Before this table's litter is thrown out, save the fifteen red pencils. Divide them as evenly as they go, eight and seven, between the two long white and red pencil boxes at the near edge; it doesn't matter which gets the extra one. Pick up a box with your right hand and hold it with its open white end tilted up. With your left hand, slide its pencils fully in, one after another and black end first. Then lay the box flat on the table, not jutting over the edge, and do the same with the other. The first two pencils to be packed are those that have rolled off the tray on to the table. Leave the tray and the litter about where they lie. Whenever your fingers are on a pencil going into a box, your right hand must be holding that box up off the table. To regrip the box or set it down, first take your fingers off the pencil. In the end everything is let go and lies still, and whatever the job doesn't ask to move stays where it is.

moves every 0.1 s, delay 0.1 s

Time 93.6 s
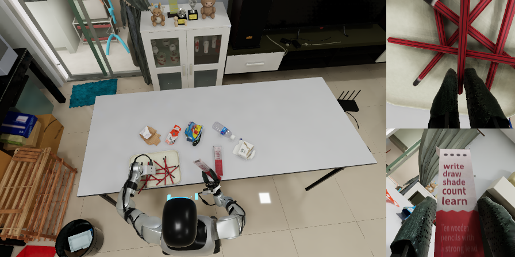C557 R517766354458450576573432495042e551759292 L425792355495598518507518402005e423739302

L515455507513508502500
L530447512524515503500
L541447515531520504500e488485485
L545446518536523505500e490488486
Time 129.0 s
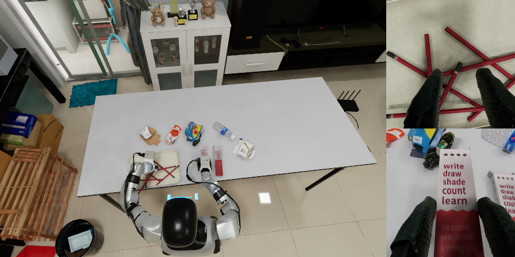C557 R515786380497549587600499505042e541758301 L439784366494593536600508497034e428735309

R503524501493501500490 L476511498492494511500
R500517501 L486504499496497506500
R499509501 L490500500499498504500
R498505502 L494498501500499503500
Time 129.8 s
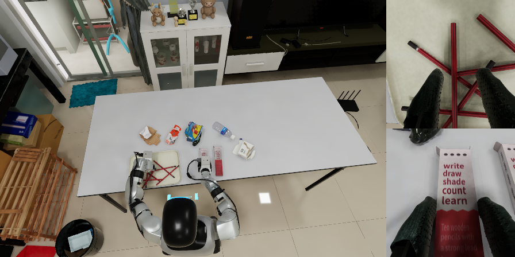C557 R516794380498554584600500502043e538758302 L434787365484595528599516501034e432733313

R497503498499498499518
R497500499
hold
R498498501
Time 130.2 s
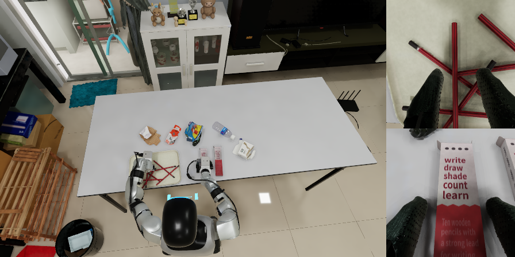C557 R516796380498555583600499503061e538758302 L434787365483595528599517501034e432733313

R499498501
R499490500
R499480499
R507470498
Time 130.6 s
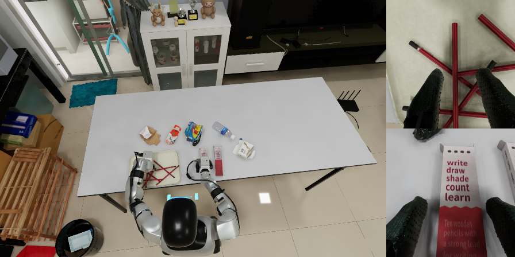C557 R515792380497554584600498505061e539758302 L434787365483594528599517501034e432733313

R516466497500502501500
R534477499500503501500
R546491501499504502500
R551500502499504502500
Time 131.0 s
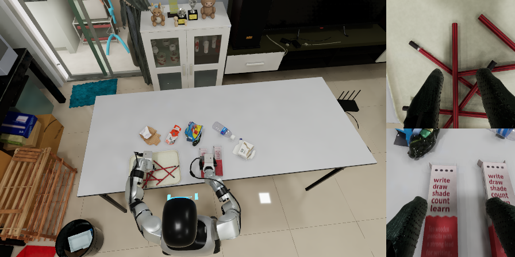C557 R526785379500554584600497502061e546757301 L434787365483594528599517501034e432733313

R545501503500503503500
R535500503500503502500
R527500503500503502500
R516500502500503502500
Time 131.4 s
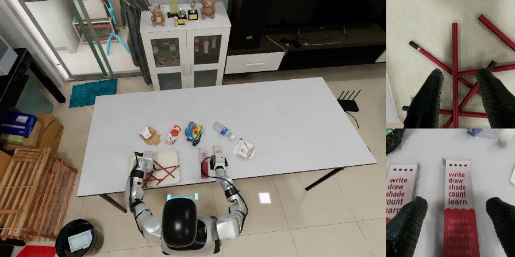C557 R537785380501554584600497500061e552755299 L434787365483594528599517501034e432733313

R510500501
R506500501
R505500500
R505500500
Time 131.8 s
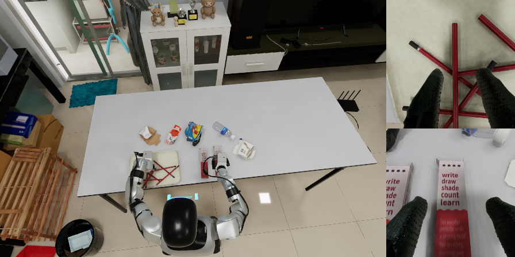C557 R539785380502554584600498499061e553755299 L434787365483594528599517501034e432733313

R505500500
R504499501
R503500500
R502500500
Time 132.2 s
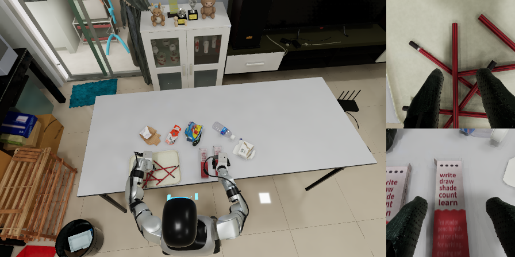C557 R540785380502554584600499498061e553755299 L434787365483594528599517501034e432733313

hold
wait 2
R496507505500498500500
R492515510
R493522510
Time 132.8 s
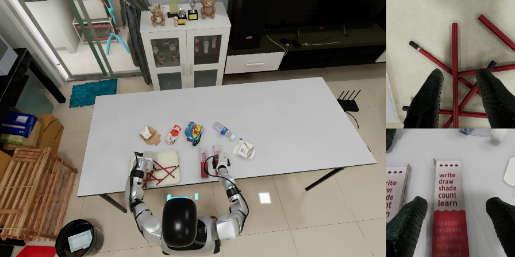C557 R539787382501554584600501499061e552755300 L434787365483594528599517501034e432733313

R496525506
R499519503
R498513502
R497507501
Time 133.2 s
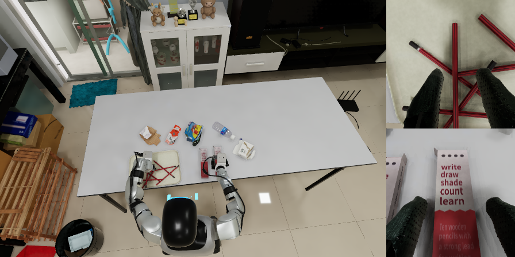C557 R539794383501555584600500498061e549755302 L434787365483594528599517501034e432733313

R497505500
R496502500500498499460
R496501500500498499460
R495501500500498499460
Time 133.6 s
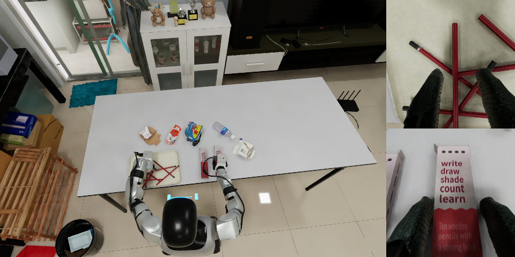C557 R539795383501555584600500498042e548755302 L434787365483594528599517501034e432733313

R496501500500498499460
R496501500500498499460
R496501500500498499460
R497493500
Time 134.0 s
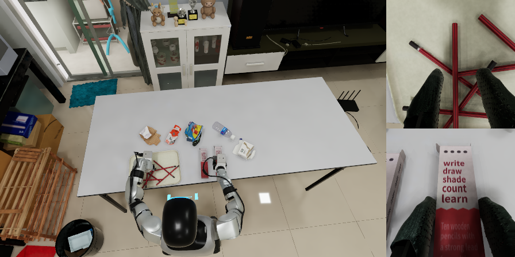C557 R539795384501554584600500499042e549755302 L433787365483594528599517501034e432733313

R498486500
R495472497503499498490
R494463495505499497490
R486459489514497492490
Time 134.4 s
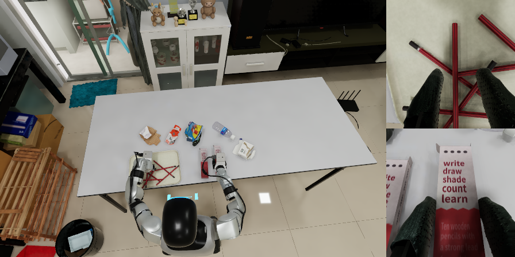C557 R537790383501553585600497501042e550755301 L433787365483594528599517501034e432733313

R479461483522495487490
R474466479528493482490
R471466480531492481490
R469468479531492481490 L497506504501500501483
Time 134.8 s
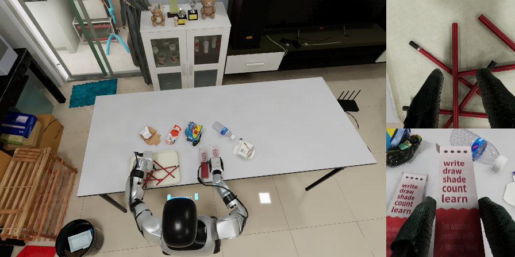C557 R531779377502532595598480504042e552758294 L433787365483594528599517501034e432733313

R468470477531492481490 L494513508502500502483
R468472476531492481490 L492519511502499502491
R469474475530492481490 L492521512
R470477474529492481490 L492518508
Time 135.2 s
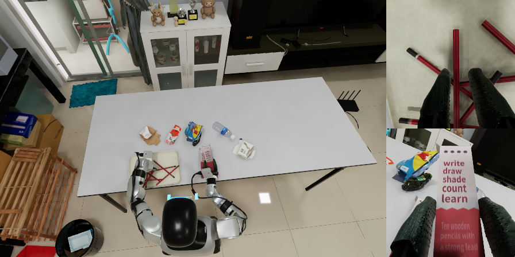C557 R520767369495491599589454501042e552760289 L433792369483594530598517502018e435734315

R470478473529492481490 L490515503
R472481474526493482490 L492510500
R474483476524494484490 L496509499
R481488481518495488490 L497507497
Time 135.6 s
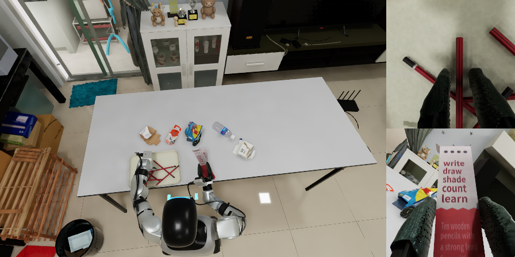C557 R511760361482463591577438490042e551760289 L431795370482593531598518503018e438735316

R485491486514496491490 L498505497
R492496492507498495490 L499504497498500501483
R497499496503500498490 L498504497498500501483
R500501498 L498504497498500501495
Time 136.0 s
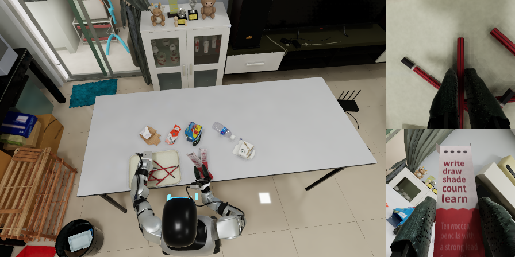C557 R507757357475454585573433485042e550760290 L431796370482593531598518503005e438735316

R501501498 L498503497
R501501499 L498503497
L499503497
L498496497499500501506
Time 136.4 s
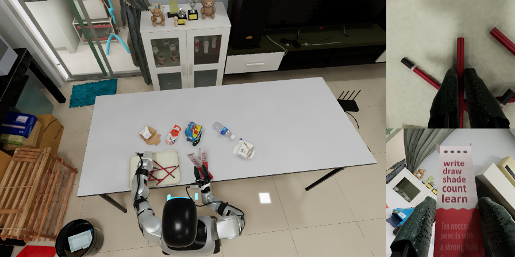C557 R507757357475453585573433485042e550760290 L431796370482593531598518502005e438735316

L498488497
L506471500504501494500
L516455506510502487500
L530446513519504477500
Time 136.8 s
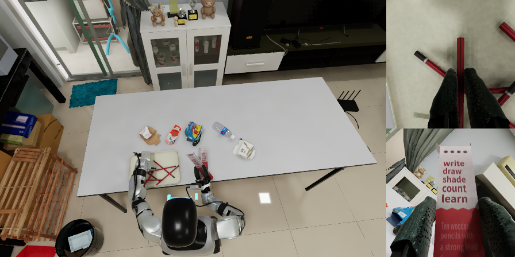C557 R507757357475454585573433485042e550760290 L429788369483593533599517504005e433734313

L540446514524506471500
L543444516528507467500
L544438519531507466500
L543435520531506465500
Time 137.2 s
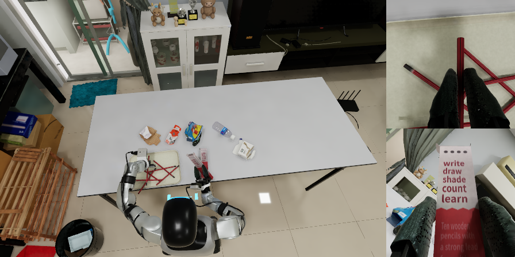C557 R507757357475454585573433485042e550761290 L438773372513581557599484500006e423734304

L542432519532506465500
L538430518532505465500e497520488
L535428517533504465500e503525492
L529425517533503466500
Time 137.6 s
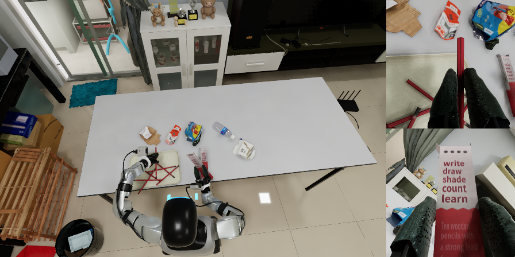C557 R507757357475454585573433485042e550761290 L453756377544548576584449483006e421739299

L524424515533502468500
L524427513532503467500
L523430511532502467500
L520433510531502468500e533523517
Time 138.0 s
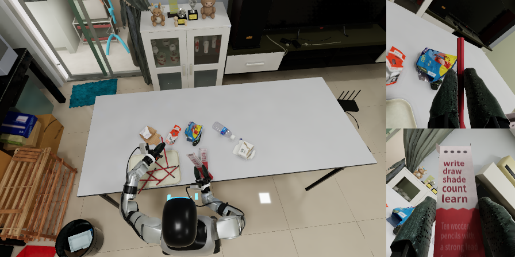C557 R507757357475454585573433485042e550761290 L462737382556505583563432462006e426746300

L517435510530501468500e539518521
L515444507527500471500
L514453503525499475500
L513475496517499483500
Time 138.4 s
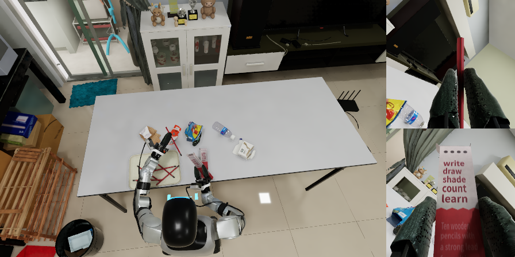C557 R507757357475454585573433485042e550761290 L471719385551459575535430438006e438753307

L511491492511499491500
L507496492506500497500
L504493494504500499500
L502492495503501499500
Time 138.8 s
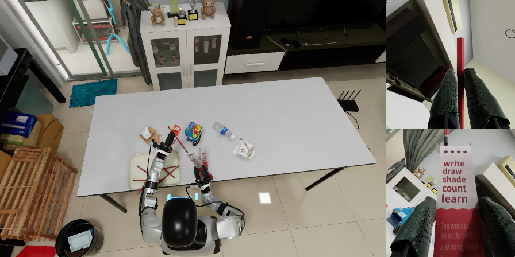C557 R507757357475454585573433485042e550761290 L474717385545446571529433431006e445756308

L501492495503501499500
L501493496503501499500
L501493496503501499500
L501494497
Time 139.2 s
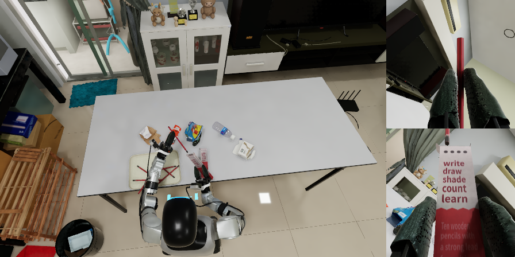C557 R507757357475454585573433485042e550761290 L475716384545445571528434431006e445756308

L501495497
L500496498
L500498499
hold
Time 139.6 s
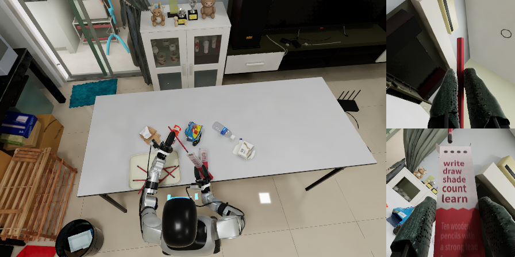C557 R507757357475454585573433485042e550761290 L475715383545444569528435429006e445756308

hold
L502500498500499499500
L504501496501498498500
L505503495
L506506495
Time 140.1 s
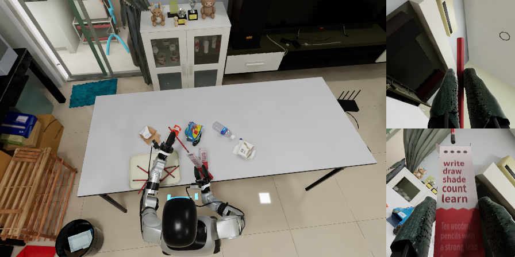C557 R507757357475454585573433485042e550761290 L476715383543442569527435429006e446757307

L508510494
L510513493
L513517490
L516520487
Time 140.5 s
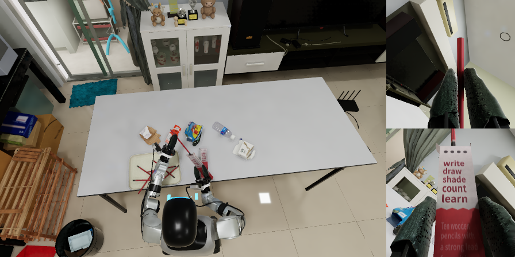C557 R507757357475454585573433485042e550761290 L478719380542442570527435430006e448760304

L519525485
L521528484
L522531483
L521532483
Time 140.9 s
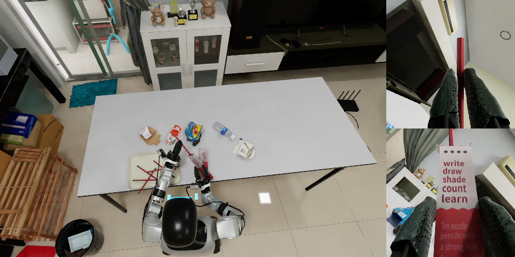C557 R507757357475454585573433485042e550761290 L485729375542442570527435429006e451764300

L517526487
L513519490
L509511494500501502529
L506507496500501502529
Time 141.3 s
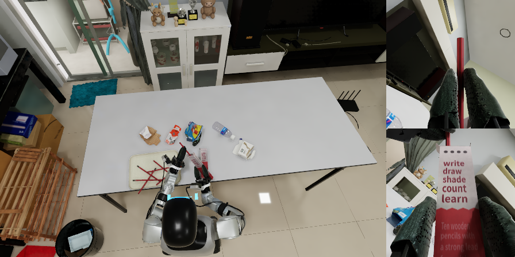C557 R507757357475454585573433485042e550761290 L488735372542442570528435429011e454767296

L504504498500501501518
L504504498
L503505499
L503504498
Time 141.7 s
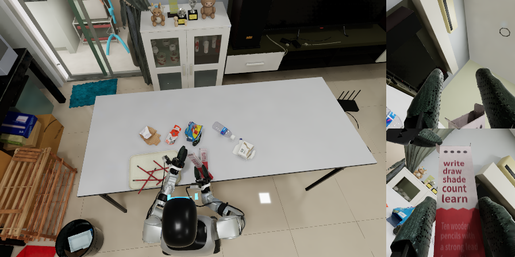C557 R507757357475454585573433485042e550761290 L489735371542442569528436429034e454767296

L503503499
L493501497499501502500
L482499495
L474505490499505514500
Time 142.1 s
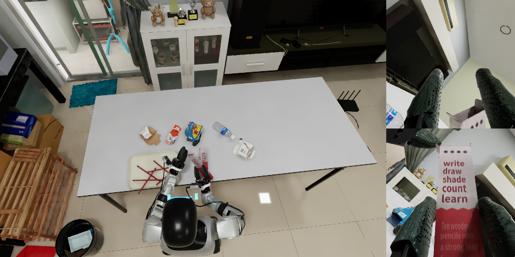C557 R507757357475454585573433485042e550761290 L488737371545443569529436429034e452767295

L469511488500508525500
L473518486499512534500
L479520486499513535500
L480522487499513536500
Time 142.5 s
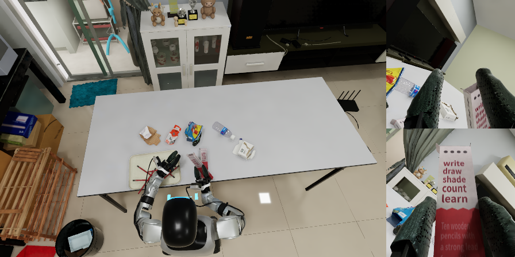C557 R507757357475454585573433485042e550761290 L479743366568464564541447426034e435762292

L479522488500512537500
L478525488499512538500
L477527489498511538500
L475527489498511538500
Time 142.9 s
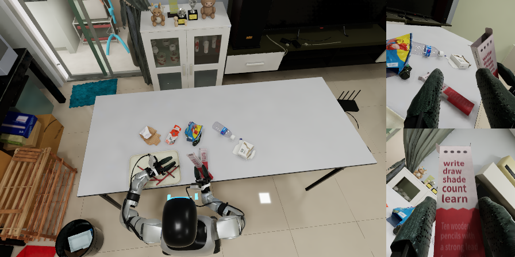C557 R507757357475454585573433485042e550761290 L472753360587507548548471417034e423749293

L474527489499511538500
L473527490499510538500
L472526490499510539500
L472526490499510540500
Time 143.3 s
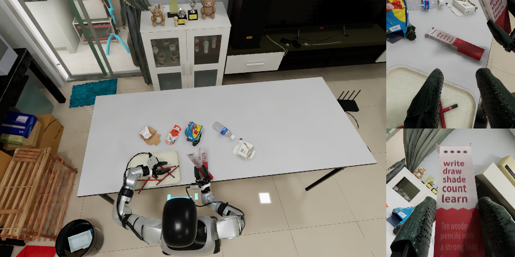C557 R507757357475454585573433485042e550761290 L466761356583543536544490411034e419740295

L472526490500510540500
L471526490500510540500
L470525490500510540500
L469524491501510540500
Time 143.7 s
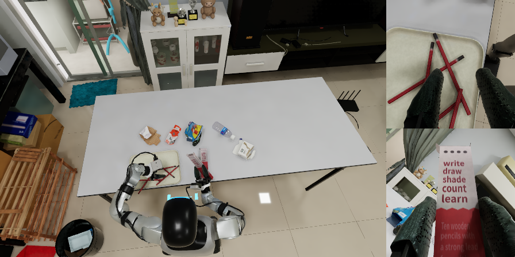C557 R507757357475454585573433485042e550761290 L458773350553582521527508404034e418733298

L468524491501510540500
L470521493502508537500
L473518495502507533500
L480511498502505524500
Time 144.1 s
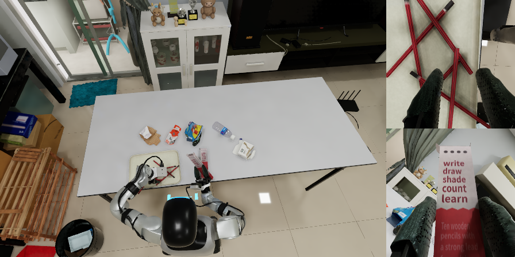C557 R507757357475454585573433485042e550761290 L450781345519597515508514401034e419731300

L484506500502503518500
L490501503502500509500
L493497505503498504500
L496495506503497501500
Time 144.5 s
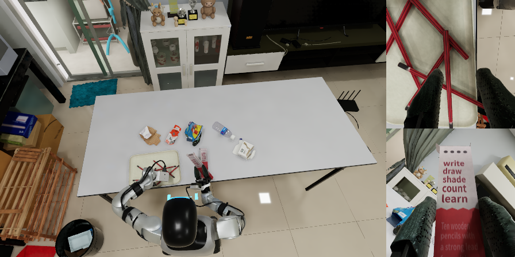C557 R507757357475454585573433485042e550761290 L446786343500599513499513401034e421731302

L497494506503498500500
L496494507503497499500
L497494507503498499500
L497494507503497499500
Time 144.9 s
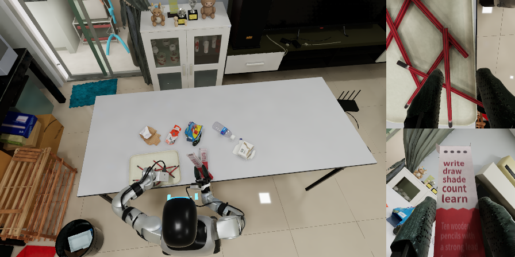C557 R507757357475454585573433485042e550761290 L446785343499599514499514401034e421731302

L499497504
L499498503
L499499502
hold
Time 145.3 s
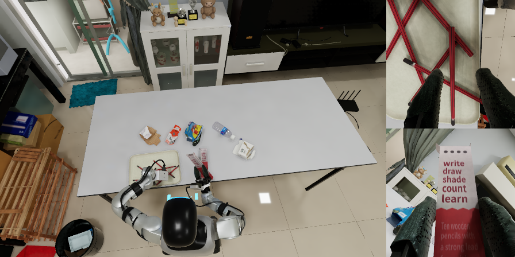C557 R507757357475454585573433485042e550761290 L445784344500599516500516401034e421731302

hold
hold
hold
L497508504501501495484
L494515509503501491484
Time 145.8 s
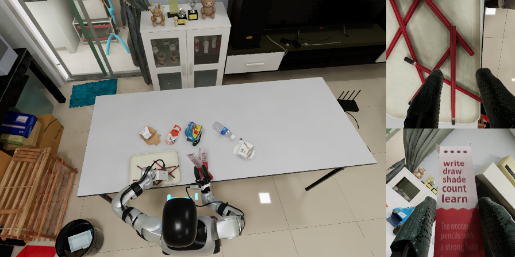C557 R507757357475454585573433485042e550761290 L445785345501599517501517401027e420731302

L496521509502501492491
L502521509501501495500
L503518506
L501516503
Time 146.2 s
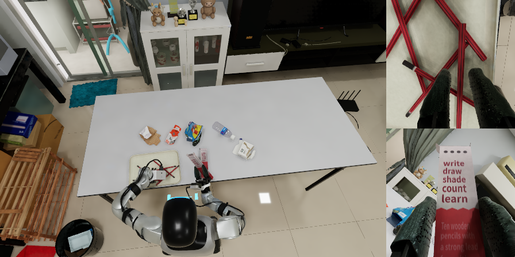C557 R507757357475454585573433485042e550761290 L444791348507598519502519402018e420734301

L499512500
L500510498
L500506498
L501504498
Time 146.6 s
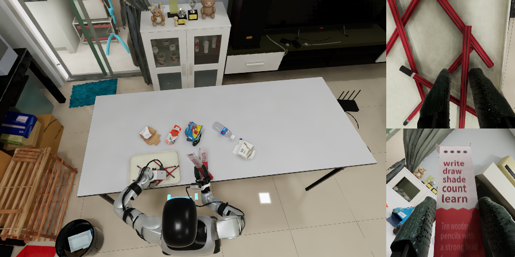C557 R507757357475454585573433485042e550761290 L444794349508598519503519402018e421736301

L500503498499500501482
L500503498499500501482
L500503498500501501495
L500503498
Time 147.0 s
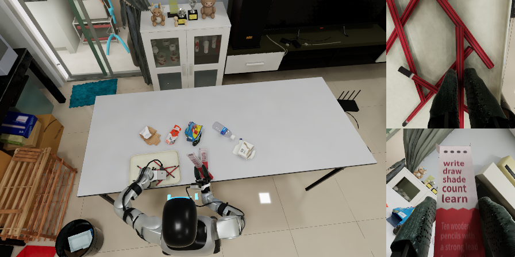C557 R507757357475454585573433485042e550761290 L444794349508598519503519402005e421736301

L501502498
L501502498
L500494498499500500506
L500487498
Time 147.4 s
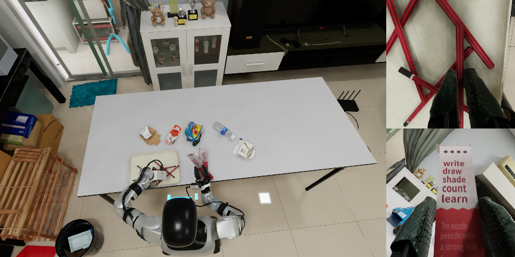C557 R507757357475454585573433485042e550761290 L444795349507598520502520402005e421735301

L505469503498497492500
L510454509499494484500
L517446517498490472500
L522445522497488464500
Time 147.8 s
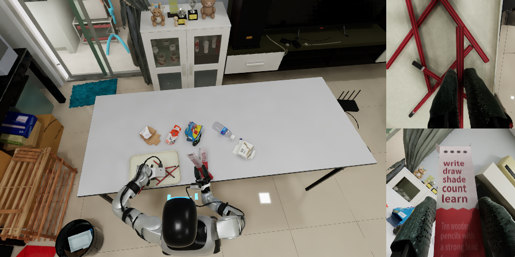C557 R507757357475454585573433485042e550761290 L445785350517597517508516402006e421732302

L523445525496486459500
L524443526497486457500
L523442526497486457500
L523441525497486457500
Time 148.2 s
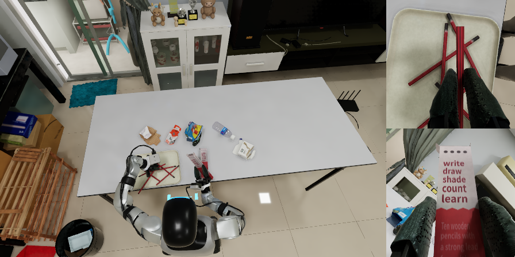C557 R507757357475454585573433485042e550761290 L453767359554582519530503405006e423731305

L521441525497485457500
L521441525497485457500
L521440524497486457500
L520439524497486457500
